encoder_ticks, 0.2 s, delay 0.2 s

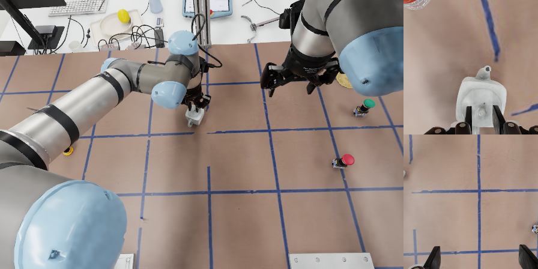R joints 96 -92 90 -93 -93 6, 489 -208 356, 7 -5 -100, -1 -100 5, 88. L joints -107 -123 -83 -63 90 -1, 615 47 95, 0 0 -100, -29 -96 0, 26. Camera 179 -16 810, 41 4 -91, -1 -100 -5
3138,1005,3075,990,985,2116,88,829,644,1098,1327,3071,2040,26

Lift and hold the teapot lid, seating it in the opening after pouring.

3138,1005,3075,990,985,2116,88,829,641,1093,1335,3071,2040,26
